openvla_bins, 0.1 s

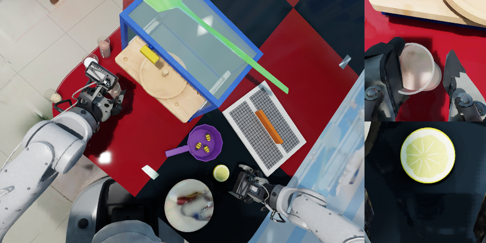R 189 206 816, -66 -16 74, 43 -88 19, 92. L -189 -92 661, 30 -59 75, 84 54 9, 31. Camera 846, 22 -10 -97

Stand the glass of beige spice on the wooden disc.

128 128 128 128 128 128 194 148 135 123 130 126 117 41
